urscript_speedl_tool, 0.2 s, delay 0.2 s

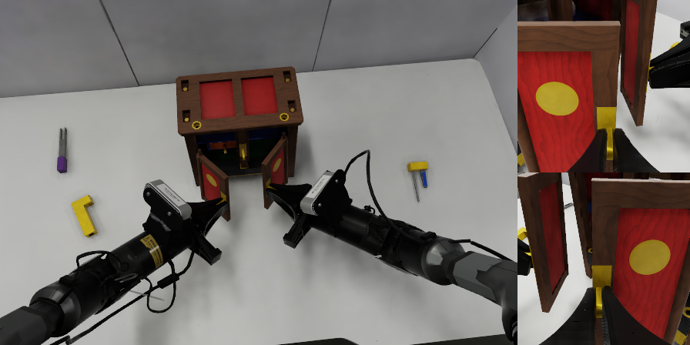R 32 626 216, -82 31 48, 55 15 83, 4. L -65 628 190, 67 42 62, 72 -13 -69, 4. Camera 760, 0 93 37, 100 -1 0

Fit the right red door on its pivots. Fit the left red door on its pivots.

speedl(in_tool([-0.004, 0.001, 0.002, 0.00, -0.01, -0.01]), a=5) # right
rq_move(255) # right
speedl(in_tool([0.010, -0.018, 0.014, -0.02, 0.04, -0.02]), a=5) # left
rq_move(255) # left
